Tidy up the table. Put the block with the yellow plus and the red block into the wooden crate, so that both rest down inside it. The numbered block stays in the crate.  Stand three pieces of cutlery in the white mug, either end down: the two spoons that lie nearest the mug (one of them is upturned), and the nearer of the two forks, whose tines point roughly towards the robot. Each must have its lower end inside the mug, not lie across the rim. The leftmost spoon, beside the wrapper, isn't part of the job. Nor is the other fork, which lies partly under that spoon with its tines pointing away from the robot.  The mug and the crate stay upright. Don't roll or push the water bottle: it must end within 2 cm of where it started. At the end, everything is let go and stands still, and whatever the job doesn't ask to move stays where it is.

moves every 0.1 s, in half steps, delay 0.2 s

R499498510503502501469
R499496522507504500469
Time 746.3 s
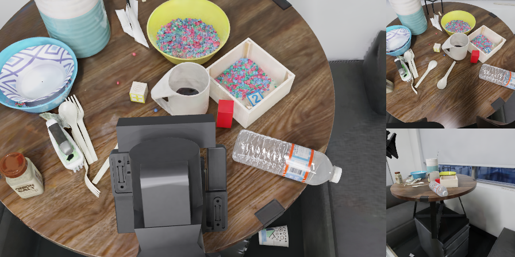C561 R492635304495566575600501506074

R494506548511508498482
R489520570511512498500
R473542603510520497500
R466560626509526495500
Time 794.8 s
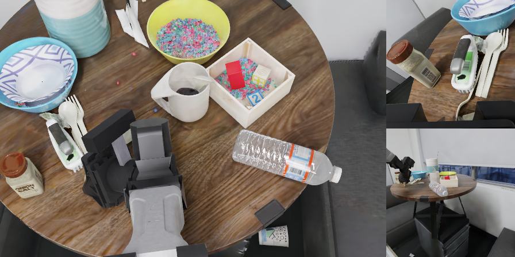C561 R451687326419548534554536576019

R506510510501504495500
R506508510501504495500
R506506510502504496500
R506506510502504496500
R506504510502504496500
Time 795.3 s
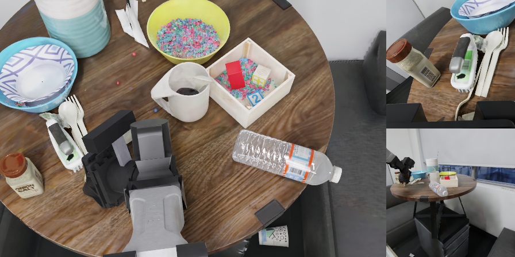C561 R451687326420549534554536576019

R504504507
R503500505
R500498504
hold
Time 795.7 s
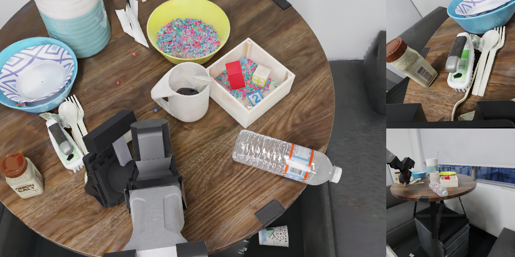C561 R452688327421550536556534576019

hold
hold
R498498501500500500495
R498498501500500500495
R498498501500500500495
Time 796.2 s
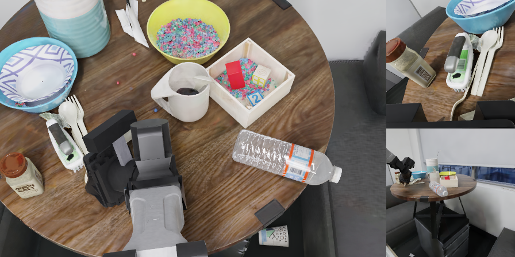C561 R452688327421550536556534576017

R498498501500500500495
R498498501500500500495
R498498501500500500496
hold
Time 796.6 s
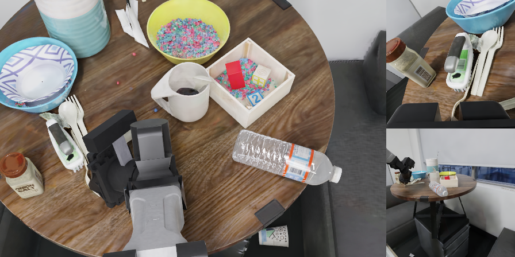C561 R452688327421550536556534576003

hold
hold
hold
R504496495502498499508
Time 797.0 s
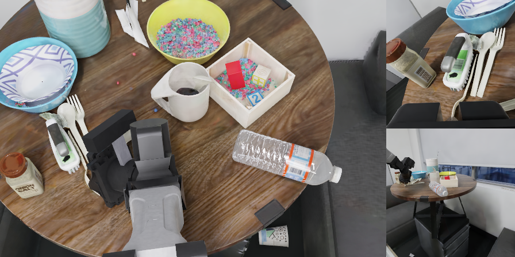C561 R451688327421550536556534576000

R505492490503498501500
R517478471507498500500
R529466452510496501500
R540458431510496501500
R547450427512496500500
R552456427509496499500
R552470420503496498500
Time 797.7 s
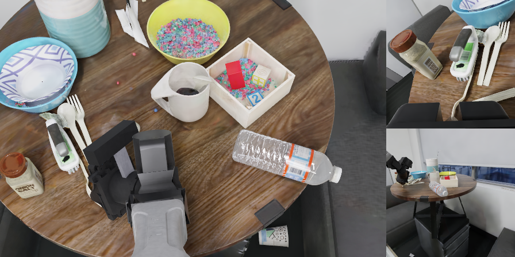C561 R455686320422550537557533576000

R549472426502494492500
R548470433502494487500
R549454454508492479500
R553444468512492469500
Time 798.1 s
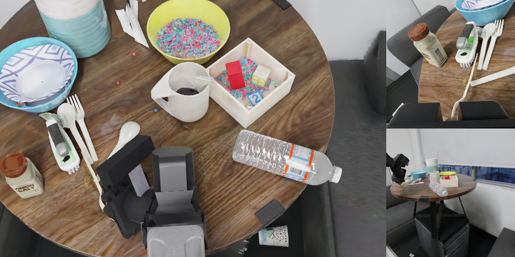C561 R462682312424552538558529576000

R561436484515490458500
R564424501517488450500
R567418511517486443500
R568422508514484438500
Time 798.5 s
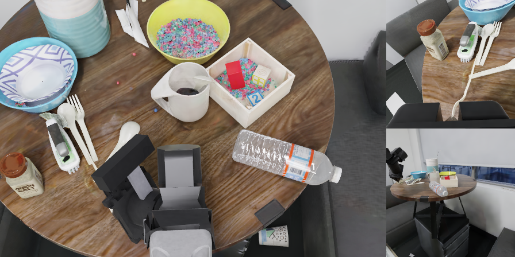C561 R468673311431561538558516580000

R563436504506480433500
R560452499497476429500
R555468502489472425500
R559486501481470418500
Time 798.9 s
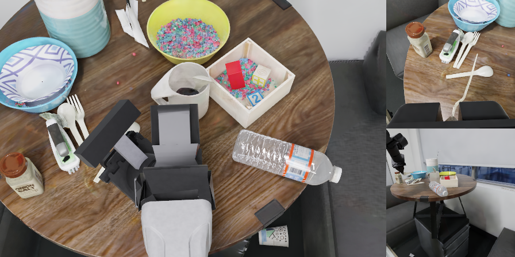C561 R476658319448574542554489584000

R564480506480468409500
R570460511485466402500
R568434527496462397500
R567420537502460396500
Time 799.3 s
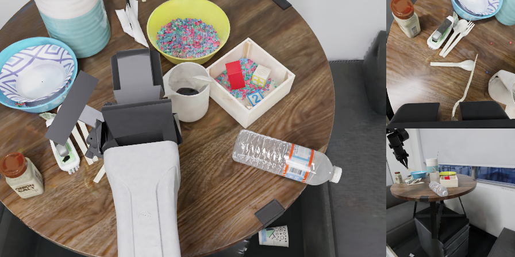C561 R480652328476590536534473590000

R567420541504462395500
R568422543505462392500
R568432539499466391500
R564434541496468393500
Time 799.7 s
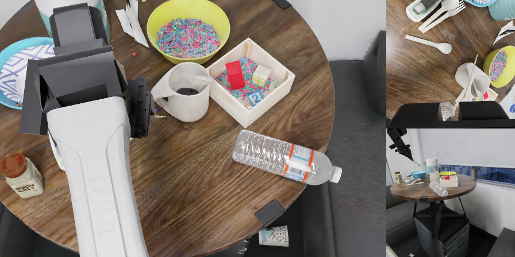C561 R485639339512589544501455589000

R557442545491474396500
R552448548488478400500
R542466547485482406500
R535482547482486413500
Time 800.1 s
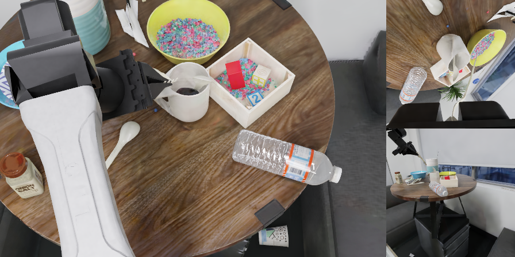C561 R491631347545574550468461587000

R526500543485488432500
R518516538485490448500
R512524523486494466500
R509528515487496478500
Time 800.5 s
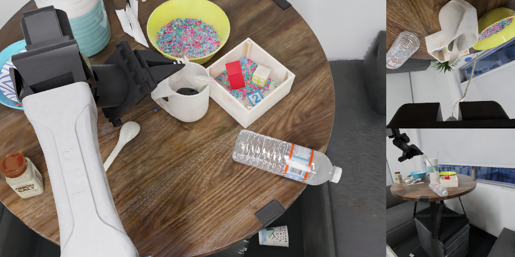C561 R495631353566558548453482586000

R508526509489498486500
R506522506489498490500
R507520503491498494500
R505520504492498495500
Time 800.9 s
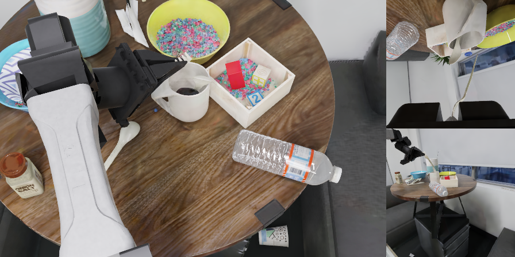C561 R496632354570554548451487586000

R505518504492496495500
R505516504492496495500
R505512501493498497500
R504498500
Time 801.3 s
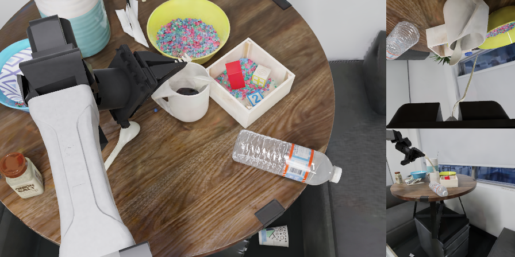C561 R496635355570554547450490586000

R503494501
R500494500
R500494500
R502494499
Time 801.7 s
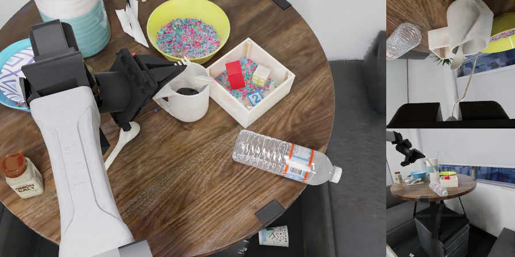C561 R496635355570554547449492586000

R502494499
R502494499
R502494499
R502494499
R502494499
R500496500
R502496499
R500496500
R500496500
R500496500
R501496497
R501500497
hold
R499506503503500501490
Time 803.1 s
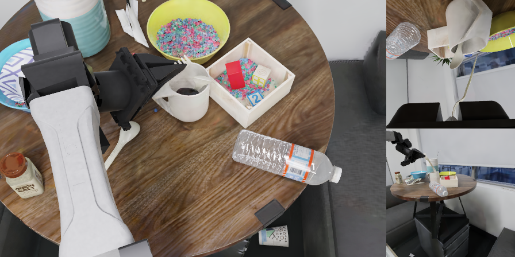C561 R496635355570554547449491586000

R500512507
R499540514
R501568518497502499500
R502564515
R501570518495502499500
R502584520492502498500
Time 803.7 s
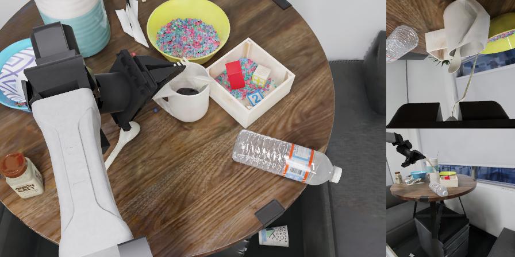C561 R495637356570553548449490586000

R502596520489502497500
R504594514488502496500
R503588512488502496500
R505576511491502496500
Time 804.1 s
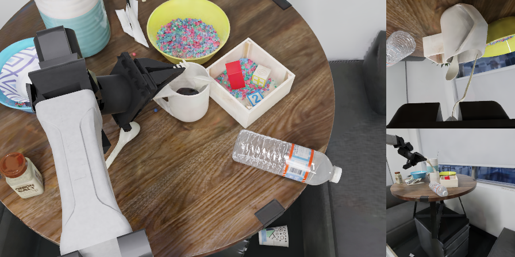C561 R495643358570554547449491586000

R505568511492502498500
R503566510492502498500
R505566509491502496500
R504562507492502498500
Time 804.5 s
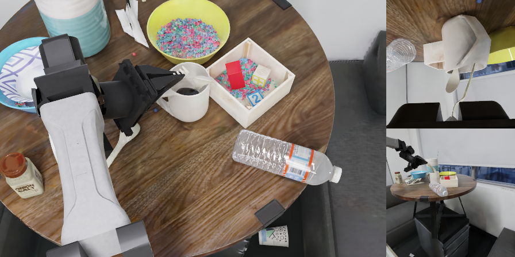C561 R495647359570554546449492586000

R504560507492502498500
R506560506492502498500
R506558506493502497500
R506554506493502497500
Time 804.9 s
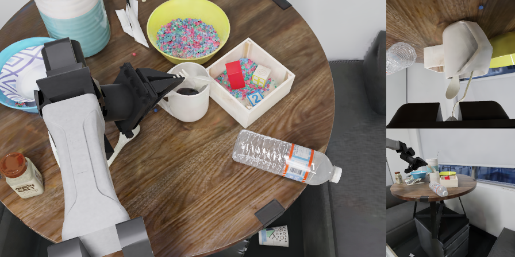C561 R495650360571554545449494586000

R505550504493502497500
R507550503492502498526
R507550503492502498526
R505548501492502498521
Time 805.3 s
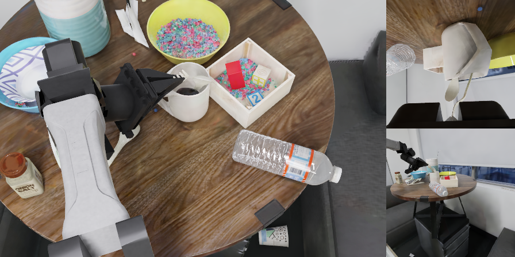C561 R495651360571554546450493586005

R505542501493502497500
R504528500
R500526500
R499524498494498501500
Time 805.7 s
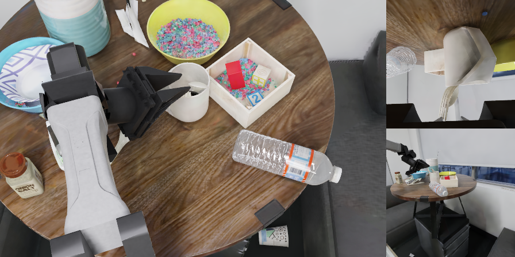C561 R496653360572553544450495587027

R499524498492498502500
R499522498492498502500
R497518499495498503500
R495516499495498503500
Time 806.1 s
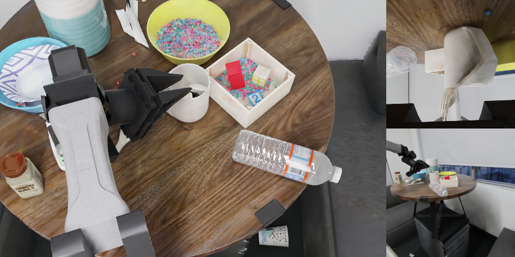C561 R496654360574552544451496587027

R495514499495498503500
R496514500495498503500
R496514500495498503500
R496498498497500502500
R499484494499502498500
R493470488
R488458484
R482446483500500500500
